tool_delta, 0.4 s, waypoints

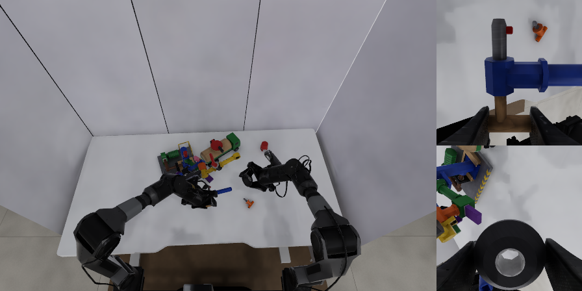R 109 866 426, -65 73 21, 64 67 -38, 56. L -37 905 343, 52 86 -1, 86 -52 1, 34. Camera 1071, 0 83 56, 100 1 0

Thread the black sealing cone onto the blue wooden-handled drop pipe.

R461481495512494508459 L502506497499500501466
